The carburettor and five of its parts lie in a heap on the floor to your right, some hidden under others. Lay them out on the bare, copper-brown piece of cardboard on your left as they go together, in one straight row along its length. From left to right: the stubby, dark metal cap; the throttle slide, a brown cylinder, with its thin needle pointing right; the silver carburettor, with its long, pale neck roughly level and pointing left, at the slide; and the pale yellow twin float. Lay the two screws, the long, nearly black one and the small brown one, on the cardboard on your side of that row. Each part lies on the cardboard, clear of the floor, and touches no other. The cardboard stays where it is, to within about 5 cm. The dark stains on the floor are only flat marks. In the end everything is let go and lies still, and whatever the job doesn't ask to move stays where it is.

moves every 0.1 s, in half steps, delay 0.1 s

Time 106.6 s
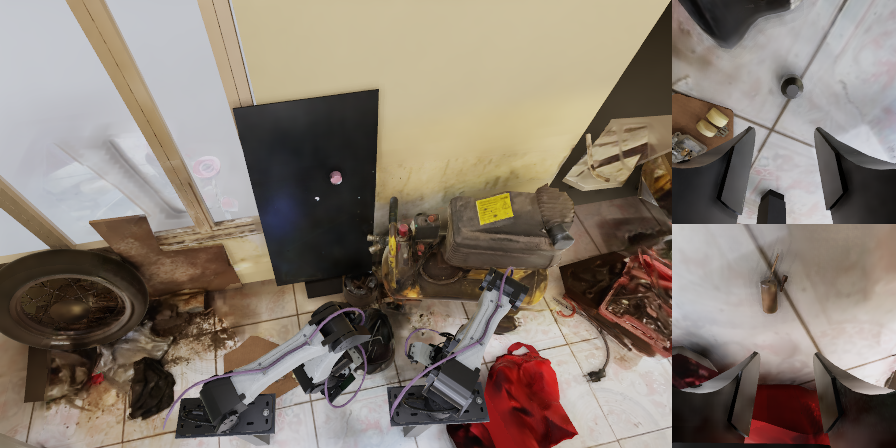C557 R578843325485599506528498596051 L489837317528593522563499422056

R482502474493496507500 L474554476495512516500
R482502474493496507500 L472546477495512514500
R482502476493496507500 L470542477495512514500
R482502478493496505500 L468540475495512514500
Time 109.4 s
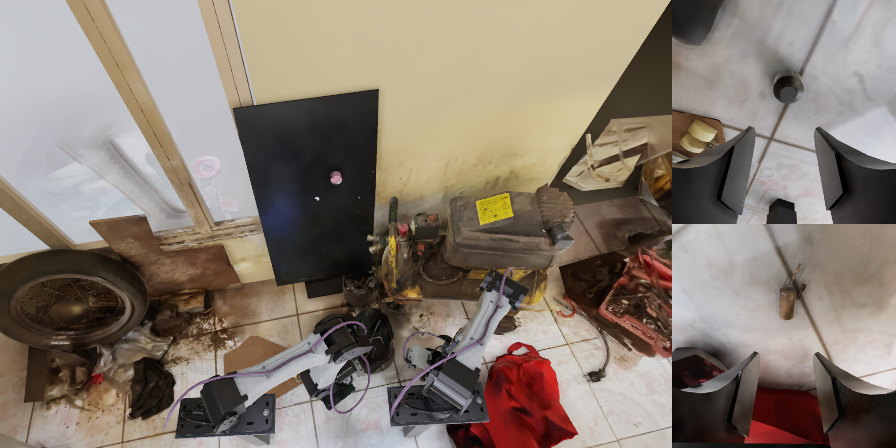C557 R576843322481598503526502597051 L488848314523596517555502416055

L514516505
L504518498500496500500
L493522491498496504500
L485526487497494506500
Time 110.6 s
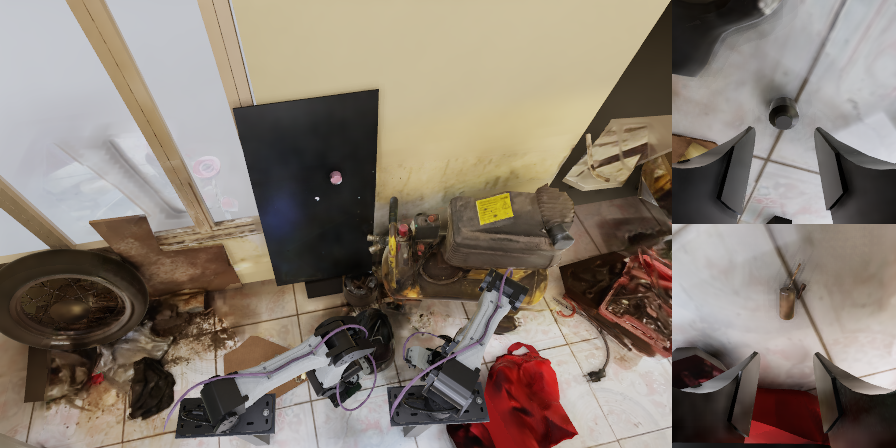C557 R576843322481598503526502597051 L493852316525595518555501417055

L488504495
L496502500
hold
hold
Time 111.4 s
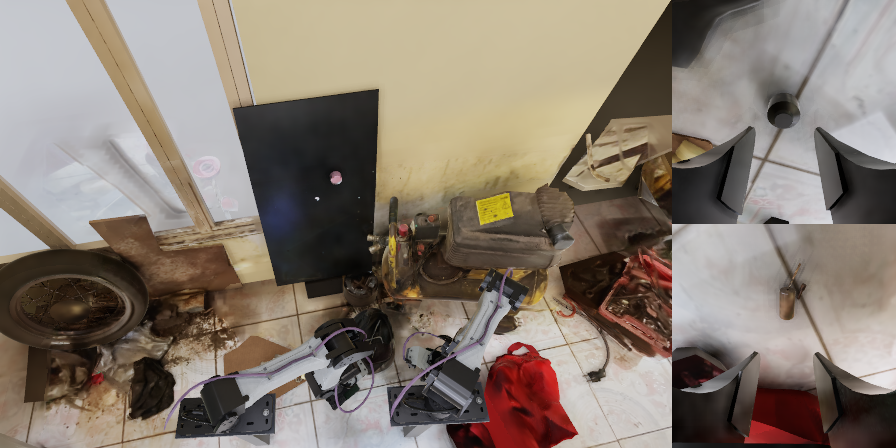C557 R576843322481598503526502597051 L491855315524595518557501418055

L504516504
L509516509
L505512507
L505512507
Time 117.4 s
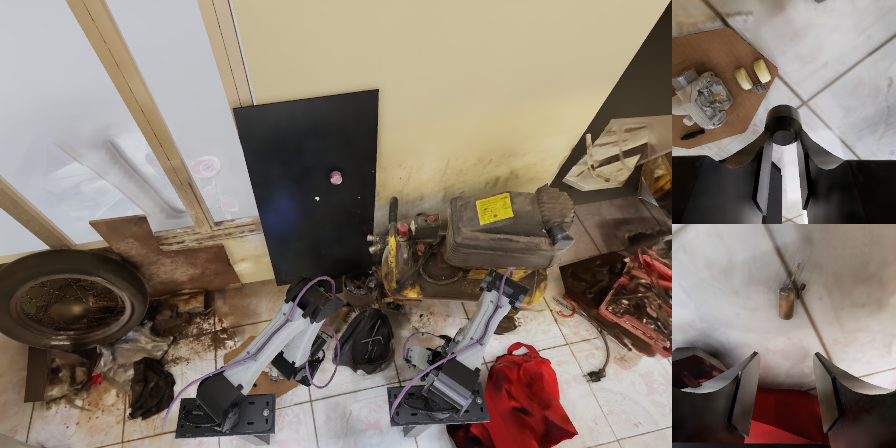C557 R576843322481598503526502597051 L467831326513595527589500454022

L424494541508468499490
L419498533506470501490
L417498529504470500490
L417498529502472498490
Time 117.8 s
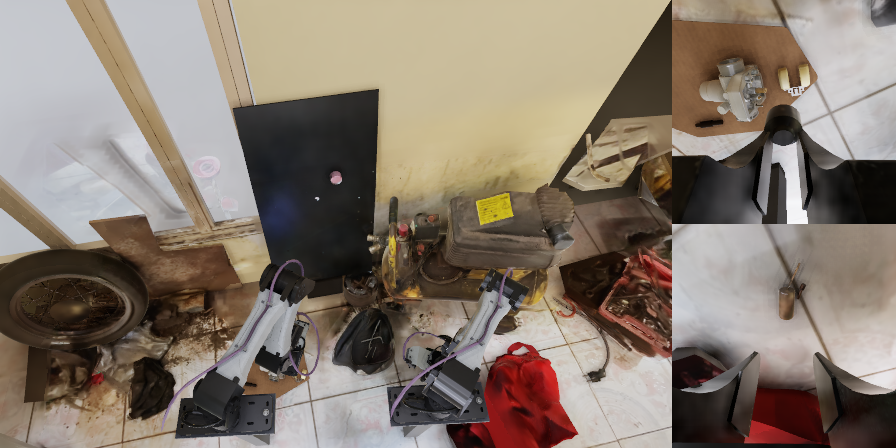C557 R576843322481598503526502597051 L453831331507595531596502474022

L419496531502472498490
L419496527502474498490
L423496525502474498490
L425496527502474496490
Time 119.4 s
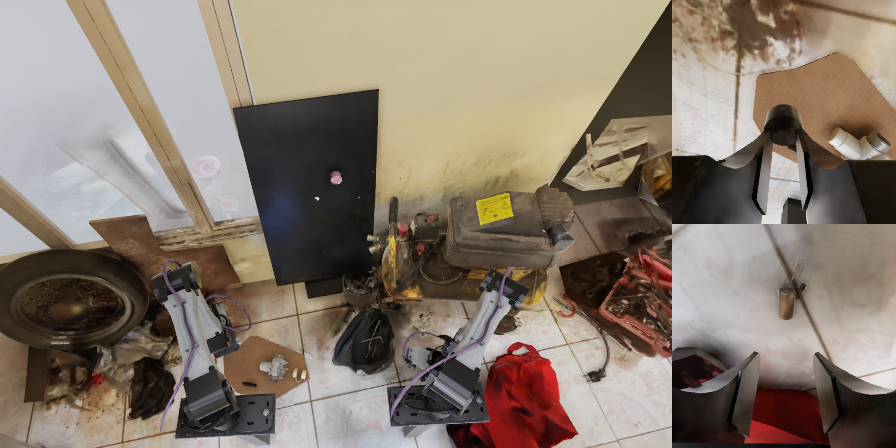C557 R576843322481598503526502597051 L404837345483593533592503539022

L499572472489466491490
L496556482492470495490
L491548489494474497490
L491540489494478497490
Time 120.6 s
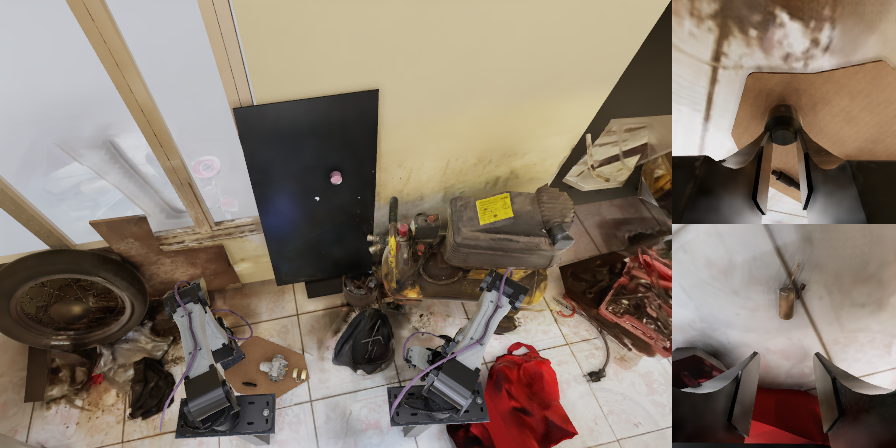C557 R576843322481598503526502597051 L405857341482595527584500555022

L495510491494492499490
L495504491494492499490
L493504493494492499490
L493504493494492499490
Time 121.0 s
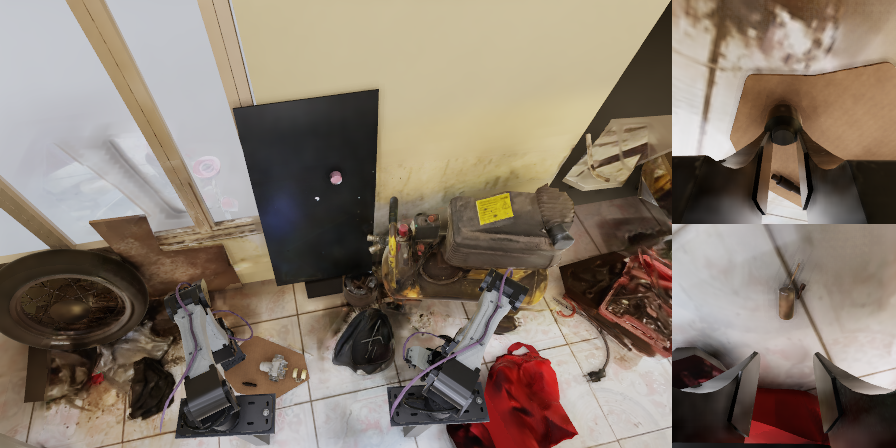C557 R576843322481598503526502597051 L405858341482595526584500555022

L493502493494492499490
L494502495496492500490
L497500494498494500490
hold
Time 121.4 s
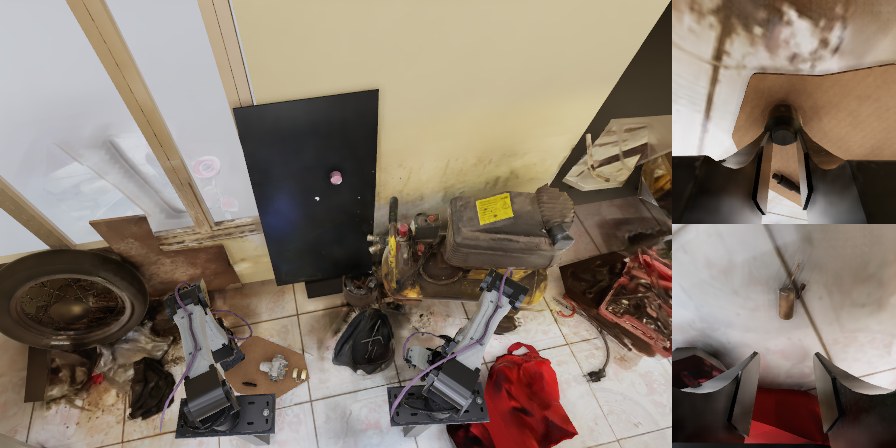C557 R576843322481598503526502597051 L405858340482595524582501557022

hold
hold
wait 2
L495494514502500500514
L490488523504500502506
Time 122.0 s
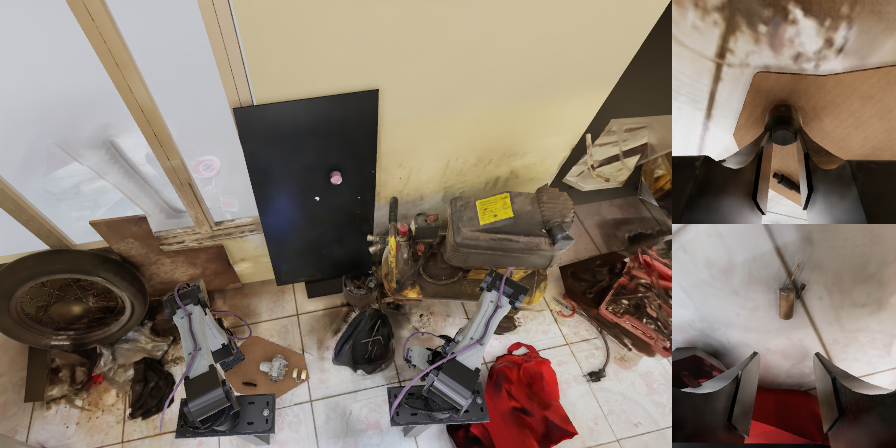C557 R576843322481598503526502597051 L404858340481595523581502558022

L485484531506500503522
L480480540508502503514
L480468540508502503519
L480456538508502503510
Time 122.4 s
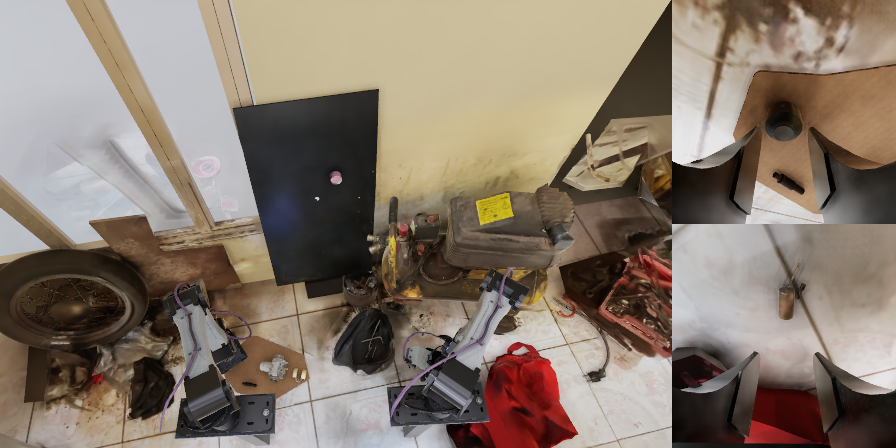C557 R576843322481598503526502597051 L404858339481596523581502559046

L480426538510506505510
L483404535510512505500
L483408535512514505500
L476406544515522507506
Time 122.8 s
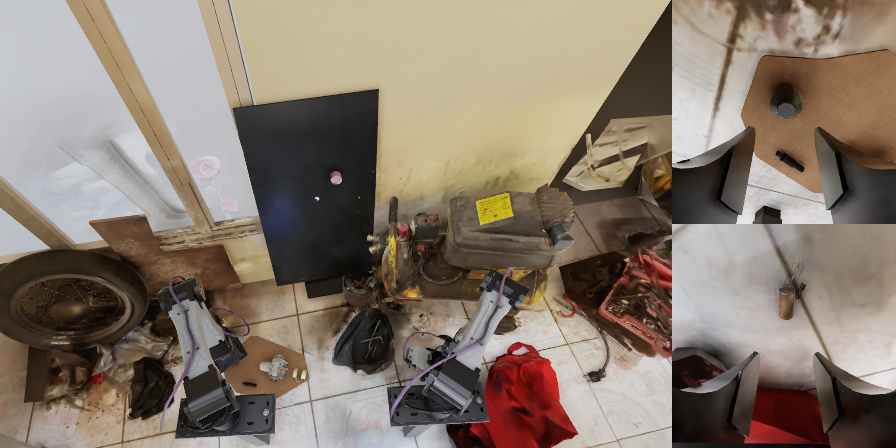C557 R576843322481598503526502597051 L405850338482596521581502558056

L476402546519526510506
L478398542519528508500
L478394544521530508505
L478394548522532506505
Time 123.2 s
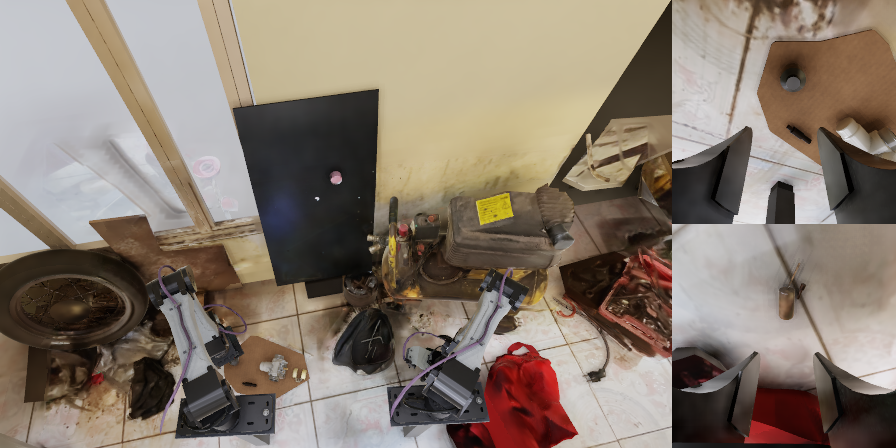C557 R576843322481598503526502597051 L403835336482596522586504551063

L482396547522532506500
L484394543522534506506
L486394539522534506506
L487396535522534504500
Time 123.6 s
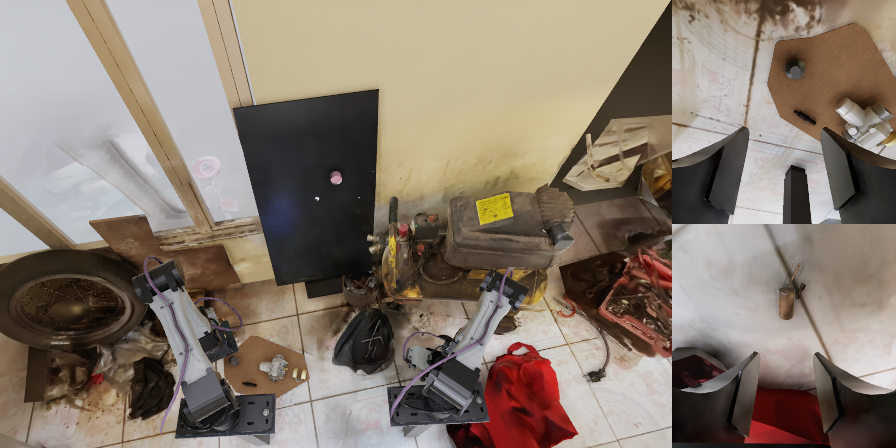C557 R576843322481598503526502597051 L402821336484595527591504541071

R496526502 L487396537522534504506
R494550501500504500500 L487394535522536504506
R490568503 L491398529518536504500
R481554488496506502500 L496398520514536501506
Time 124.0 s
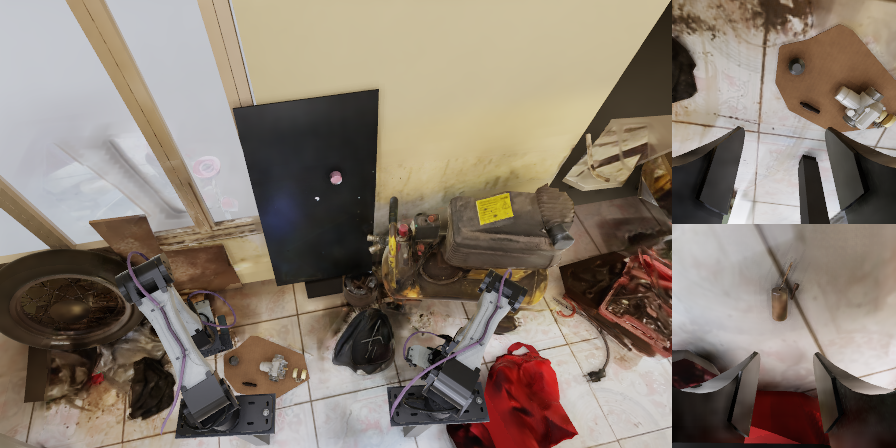C557 R578848325483598505527499596051 L399806338485593535595504531076

R478532482494504503500 L501400512512536499506
R481516486 L505404507510534499500
R487514491 L507410507510534499506
R487512489 L512422505508532497506
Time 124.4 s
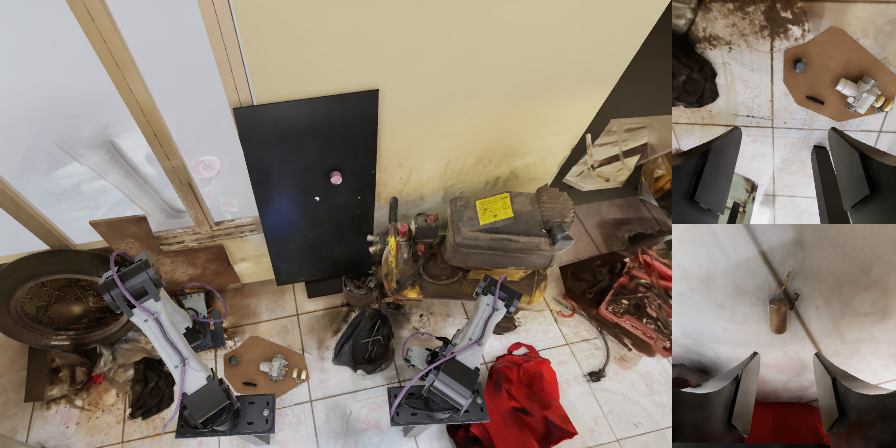C557 R577850324483598505529500596051 L398792337487591538598505520083

R487512489 L509430507508530497500
R487510487 L512440505508526497500
R489508487 L516450503507524495500
R493504491 L516460503507520495500
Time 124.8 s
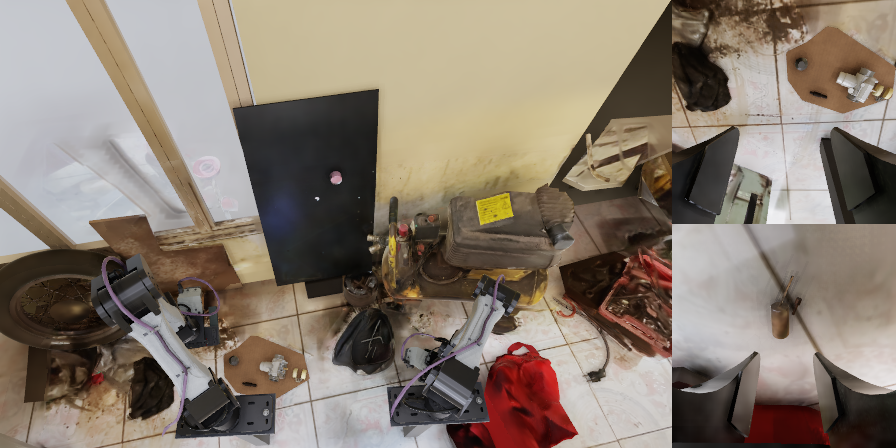C557 R575852323482598504529501596051 L397783337490591541599506512086

R496502496 L518476502505516494500
L520488500505514492500
L522496500503512492500
R498500496 L520500502505510492500
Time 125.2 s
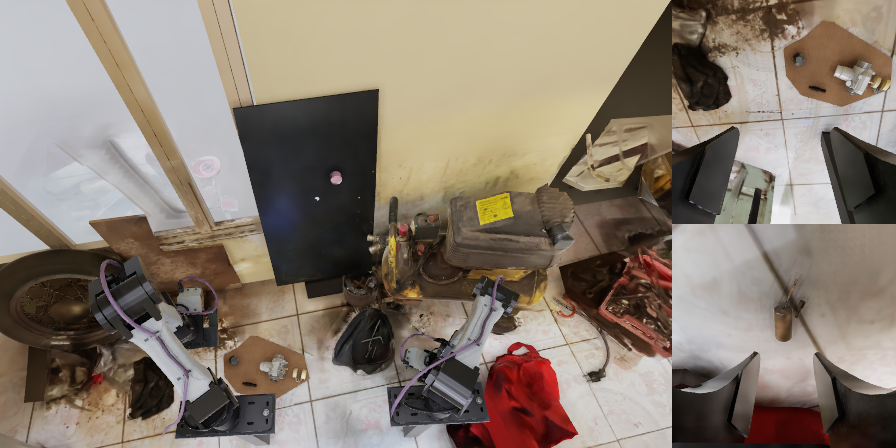C557 R575852323482598504529502596051 L398782336493592539599504509086

L522502500503510492500
L522504500503510492500
L520504500503510492500
L520502502505510492500
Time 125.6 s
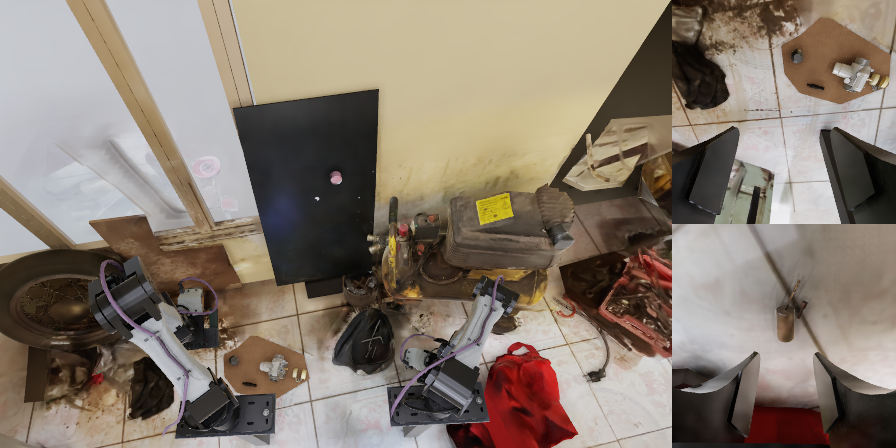C557 R575852323482598503529502596051 L399782335493592539600504509086

L520500504505510494500
L518500504505510494500
L518500502505510494500
L516500503505508494500
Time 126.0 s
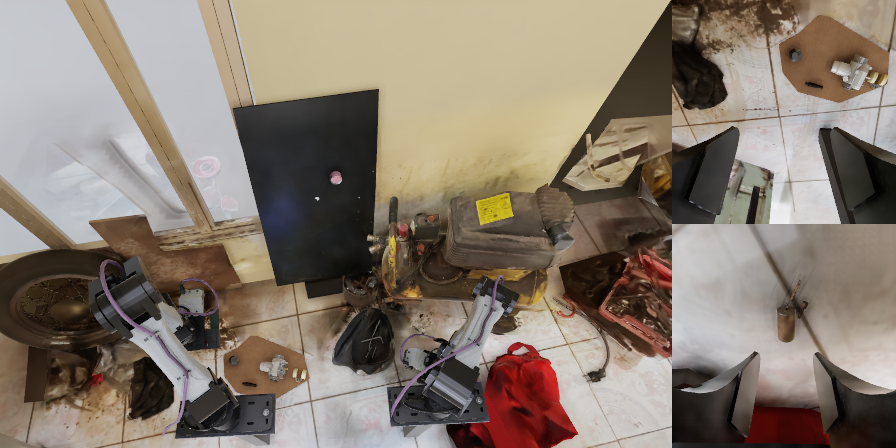C557 R575852323482598503529503596051 L400783335495592539600502507086

L510500505504506496500
L504500504
L502500504
hold
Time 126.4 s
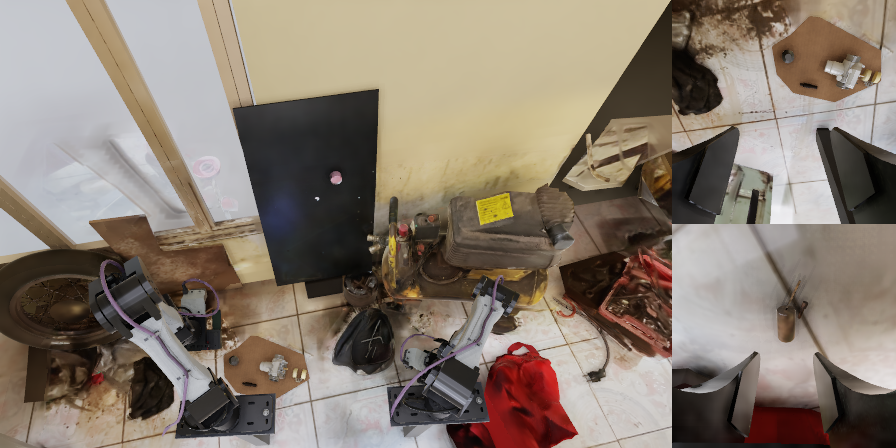C557 R575852323482598503529502596051 L401783335498591540600500505086

L498498504
L496498504
L496498504
L496498504
L496498504
L498498504
L498498504
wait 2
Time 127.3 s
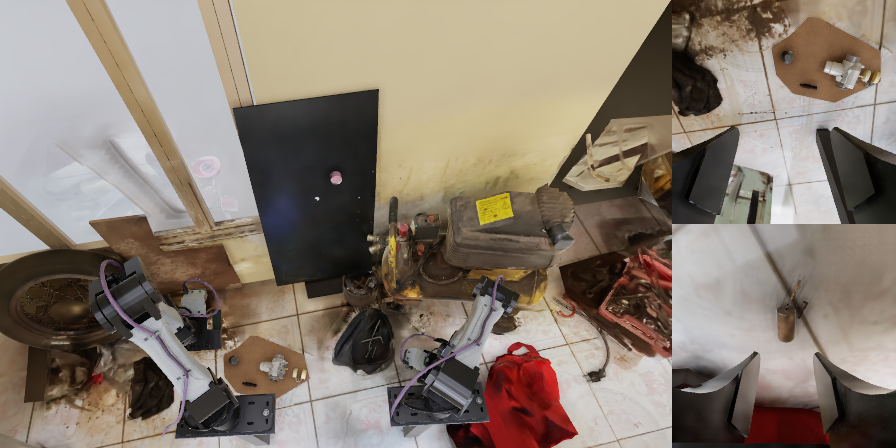C557 R575852323482598503529502596051 L401783336498591541600500505086

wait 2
R494510497
R490520497500502500500
R488520495
R488520495
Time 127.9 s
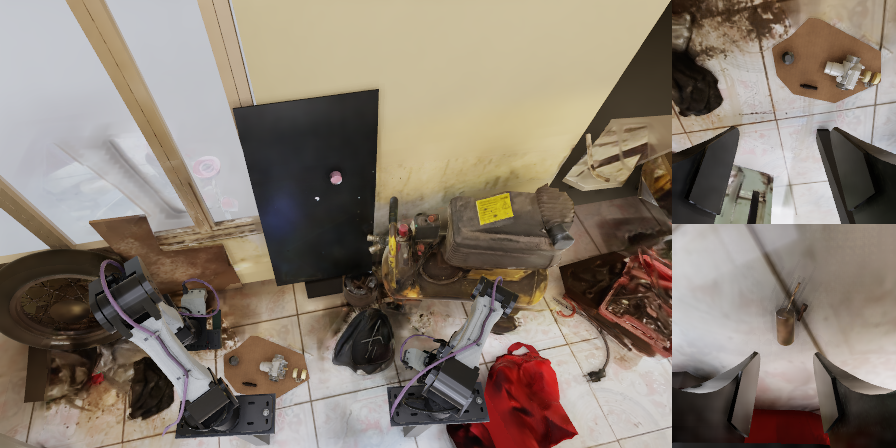C557 R574854322482598503529503596051 L401783336498591541600500505086

R492518499
R497520506
R496516504
R496514504
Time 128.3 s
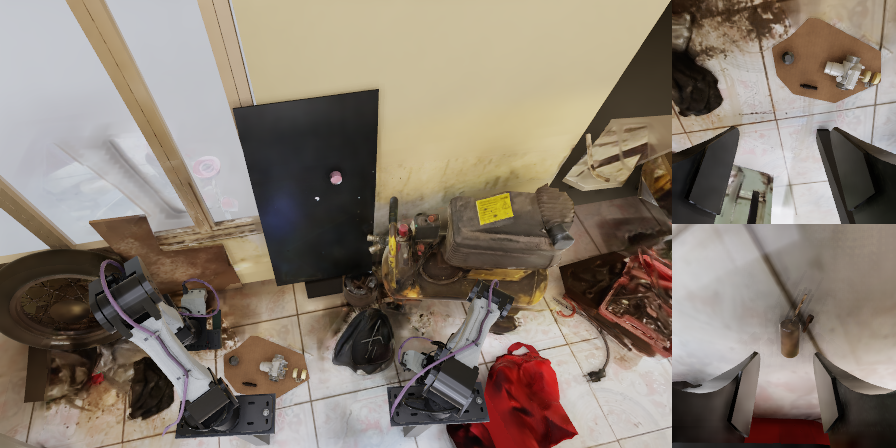C557 R574857322482598503529502596051 L401783336498591541600500505086

R496514504
R496514504
R494508499
R490504495
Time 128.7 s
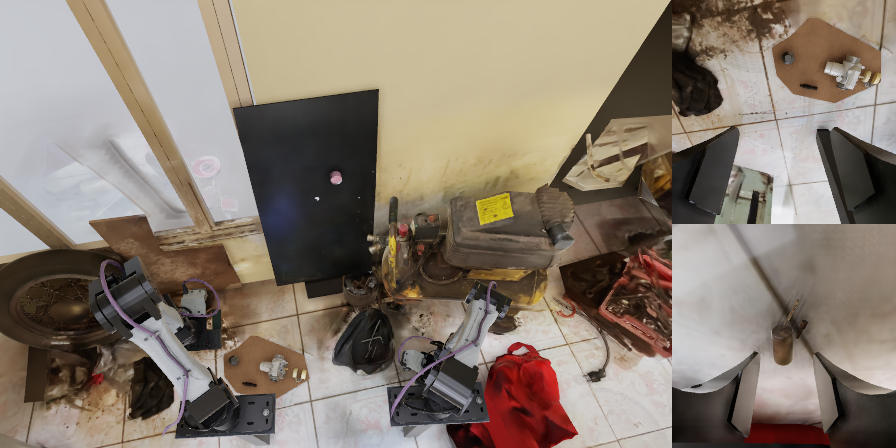C557 R574859324483598504529501596051 L401783336498591541600500505086

R491502493
R491502493
R492502495
R492502495
R494500497
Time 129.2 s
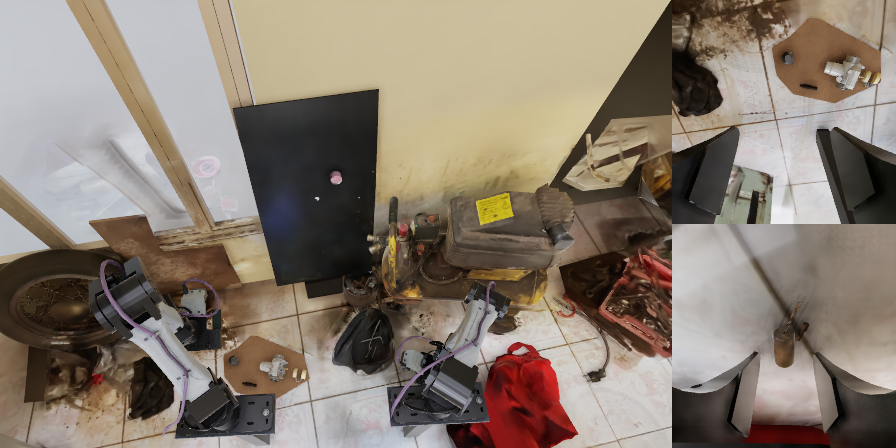C557 R574859323482598503529502596051 L401783336498591541600500505086

R496500498
hold
hold
R500500500500500500460
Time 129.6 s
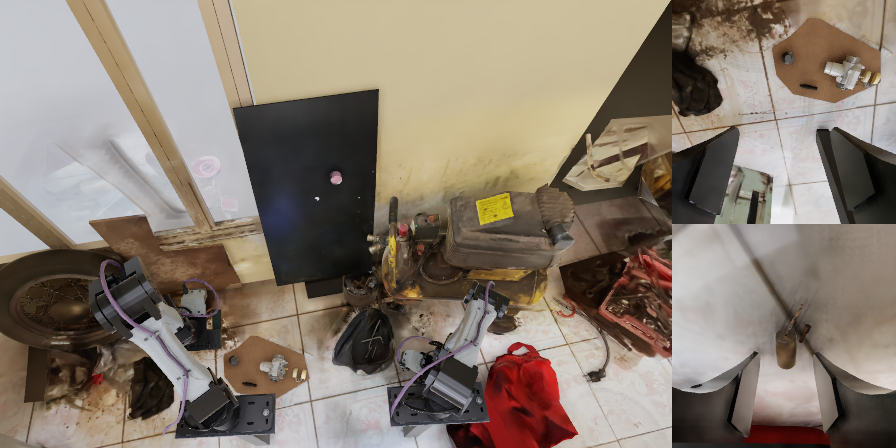C557 R573859323482598503529502596051 L401783336498591541600500505086

R500500500500500500460
R510492519504500496465
R523486538509500495483
R521478536509500495484
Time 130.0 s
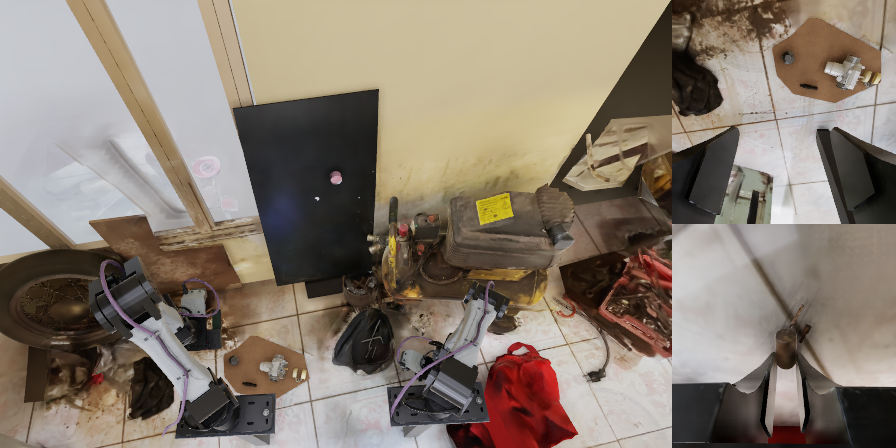C557 R573859323482598503529502596018 L401783336498591541600500505086

R521470534509500495484
R521454534509500495490
R521440534509500495490
R524420540511500493490
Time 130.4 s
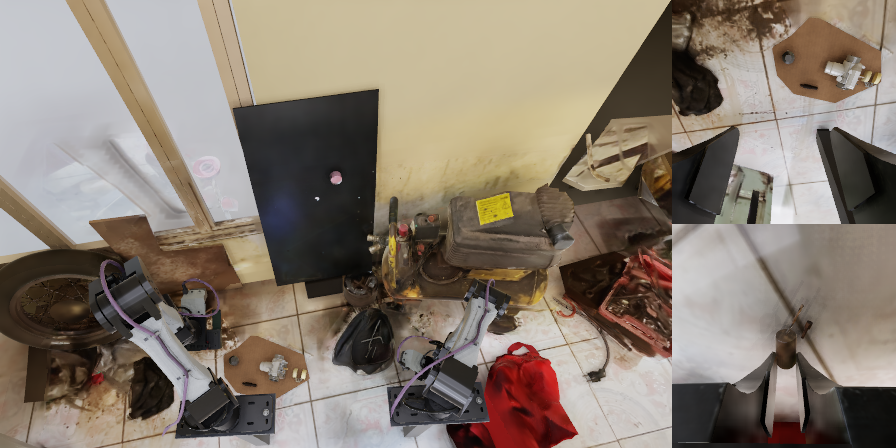C557 R573857322481598502529504595018 L401783336498591541600500505086

R530406547513500491490
R526430541513500493490
R523462534513500493490
R516488524511500493490
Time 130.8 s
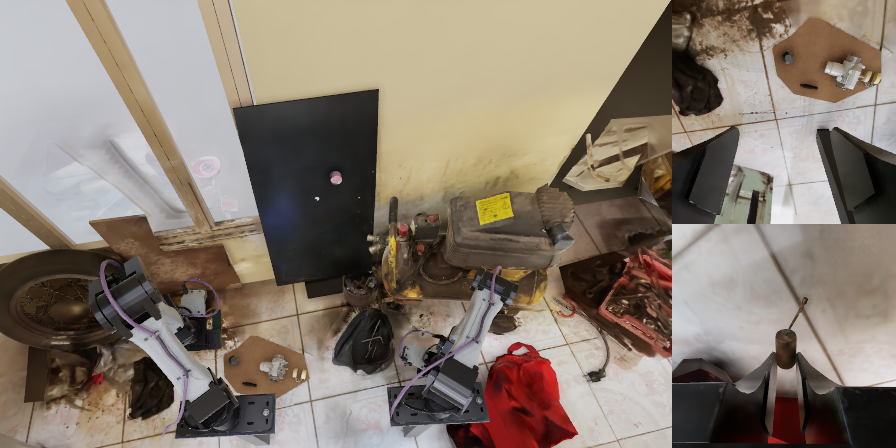C557 R573846324481598502529504595018 L401783336498591541600500505086

R509494511507500495490
R505496507506500497490
R502498500
R498500496504500498490
R497500494
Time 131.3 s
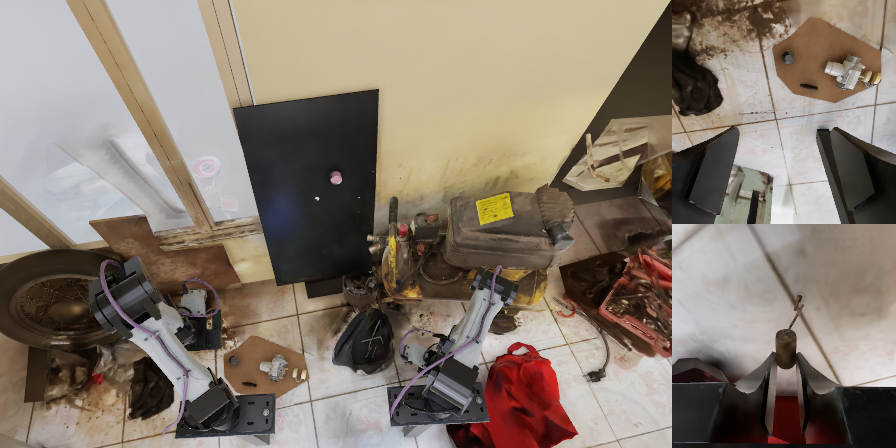C557 R573846324482598502529503595018 L401783336498591541600500505086

R499498494
hold
R504496502
R504496502
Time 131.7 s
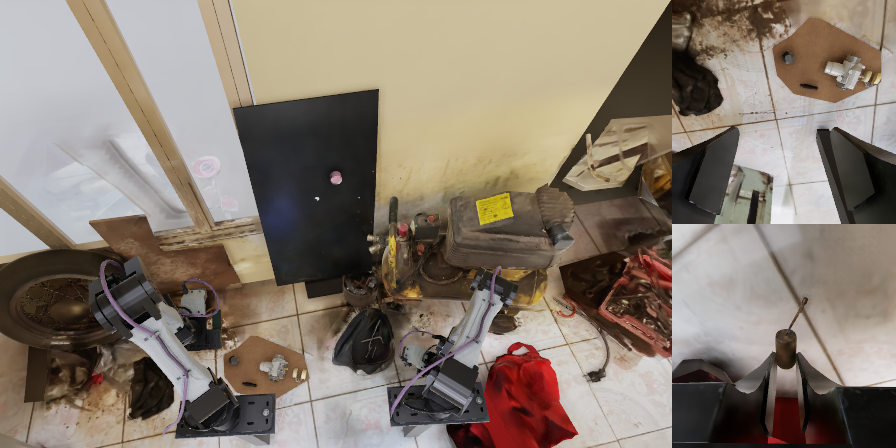C557 R573846323481598501529504595018 L401783336498591541600500505086

R504496504
R504496502
R504498504
R503500506
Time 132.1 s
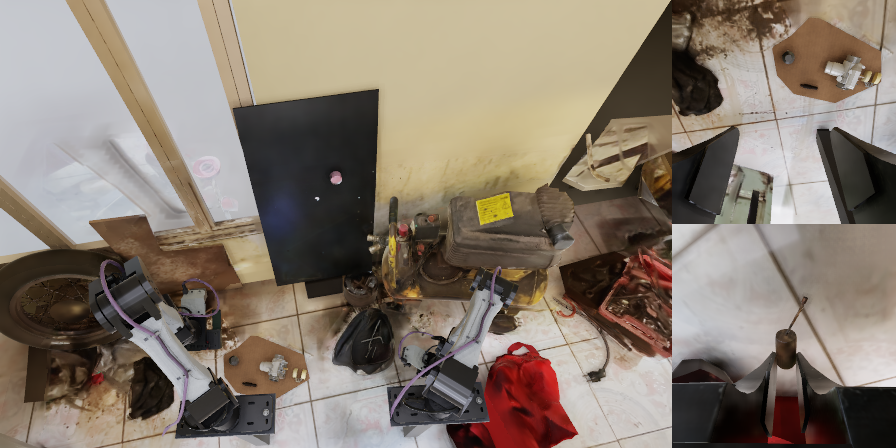C557 R573846323482598503530503596018 L401783336498591541600500505086

R502500504
hold
hold
hold
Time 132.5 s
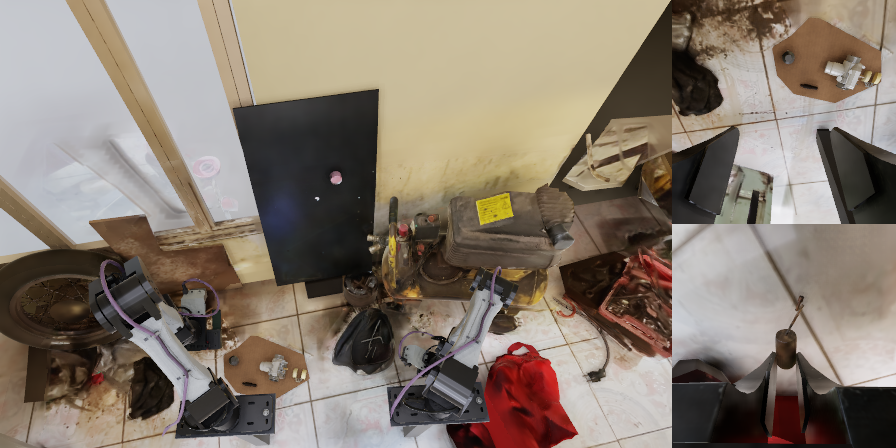C557 R573846323483598504529501596018 L401783336498591541600500505086

hold
R468500495498486502490
R438502492498472502490
R436502492498472502490
R427502489500468502490
R428502493502472500490
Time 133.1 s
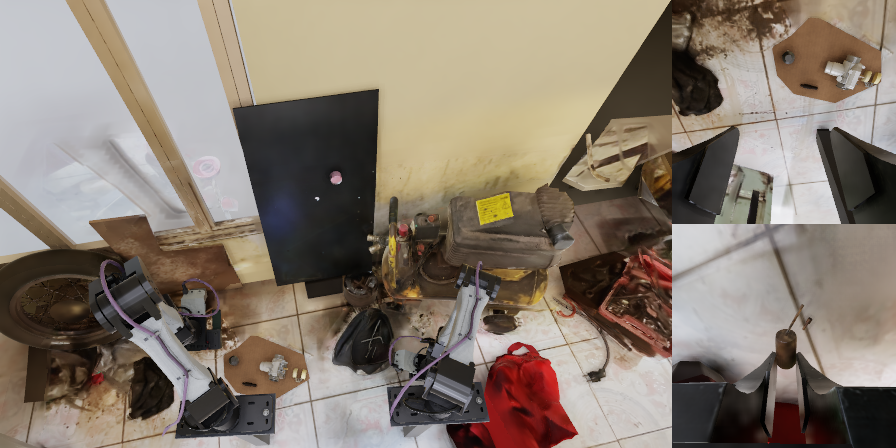C557 R565846322481598500514503599018 L401783336498591541600500505086

R444502501504480500490
R434502500502476500490
R430500500502474502490
R442500501502480502490
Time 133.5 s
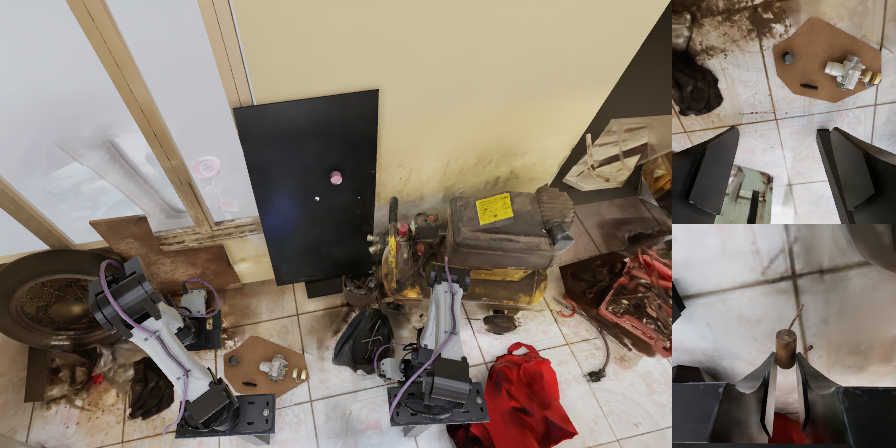C557 R556846320482598497496503600018 L401783336498591541600500505086

R435498508504480502490
R432494520506484505490
R427492530508482505490
R416492522506478505490
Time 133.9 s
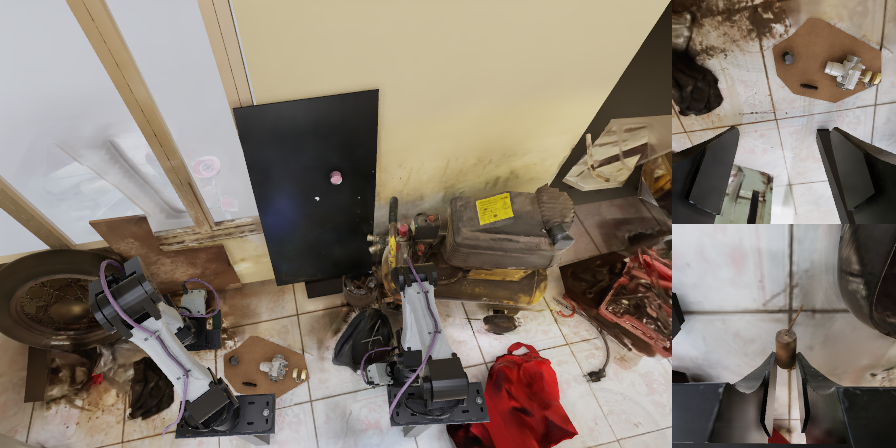C557 R544846321483598494476501597018 L401783336498591541600500505086

R412494520506478505490
R420494523506482505490
R413494526507480507490
R403494531507478509490
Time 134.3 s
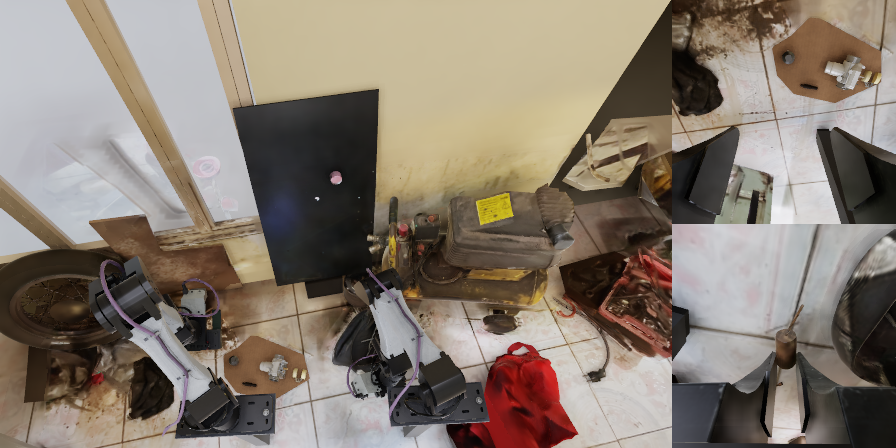C557 R535846317485598490459503591018 L401783336498591541600500505086

R406494538507482509490
R396494535505478509490
R397494525501476506490
R412494516500480504490
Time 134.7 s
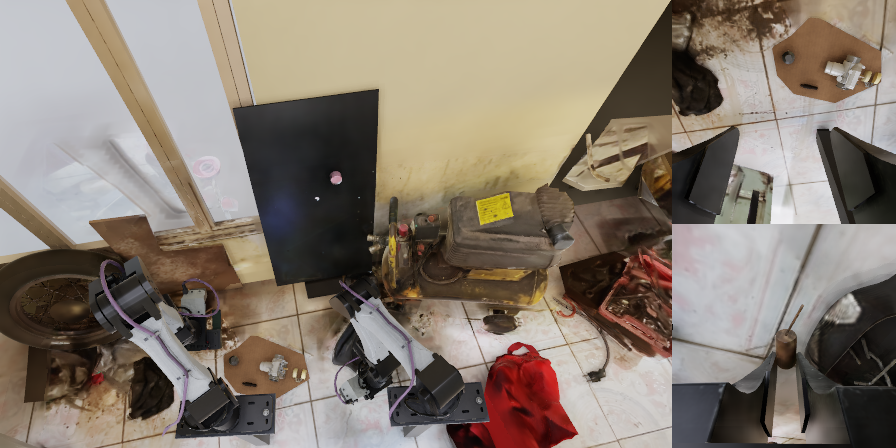C557 R523846319483598491445499583018 L401783336498591541600500505086

R407494508498476504490
R403492505498474502490
R411492506498478502490
R403488507498474502490
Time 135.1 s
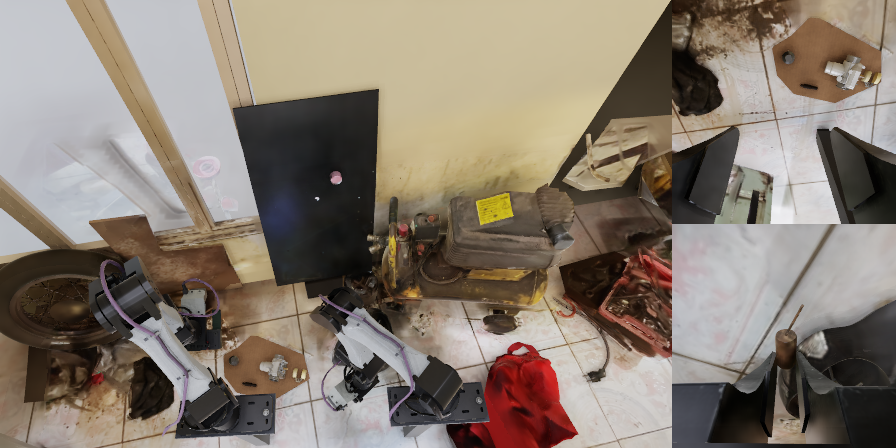C557 R512847317485598488431498572018 L401783336498591541600500505086

R401488505498472502490
R413490506498476502490
R421502491494466497490
R435512482493464493490
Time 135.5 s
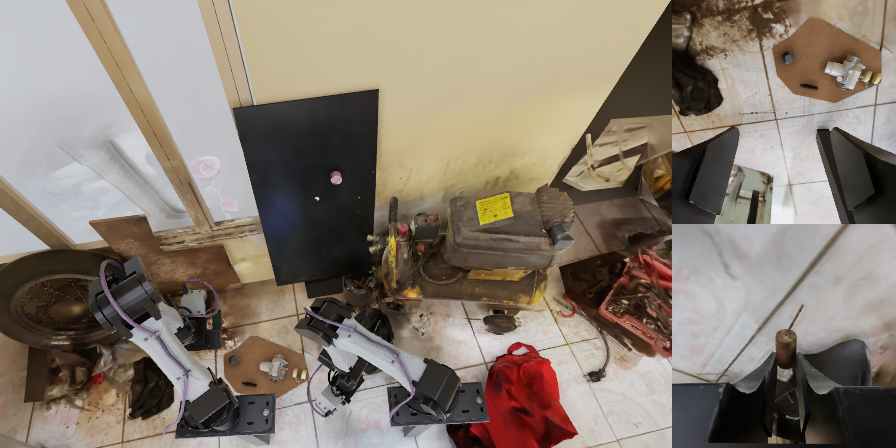C557 R503848317486598486423498563018 L401783336498591541600500505086

R451512482493470493490
R467520483493476493490
R489528483493482491490
R502534482493486491490
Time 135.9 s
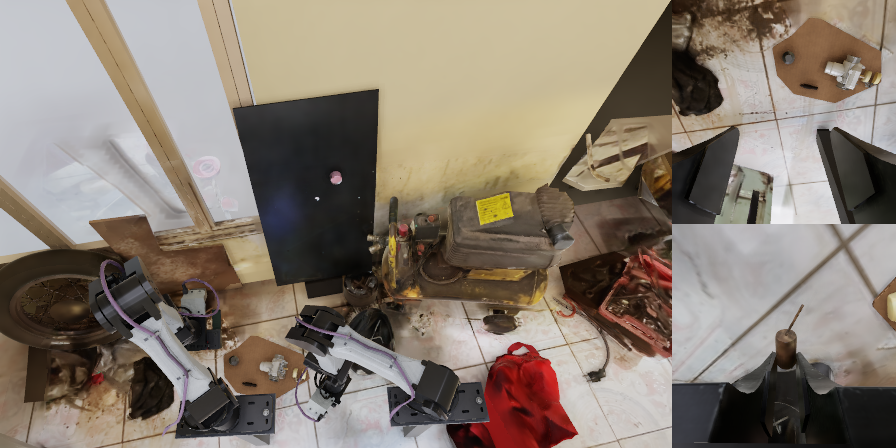C557 R494850317489598483414499551018 L401783336498591541600500505086

R497532484493486493490
R495520486495490493490
R491516489494492495490
R493516489496494496490
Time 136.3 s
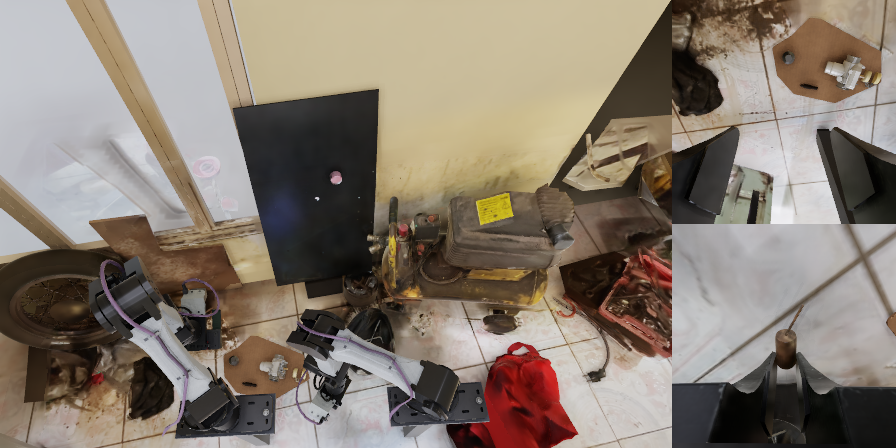C557 R494854316491598482412501548018 L401783336498591541600500505086

R495520489496496496490
R499522488496496496490
R501520490496498496490
R499514492496498496490
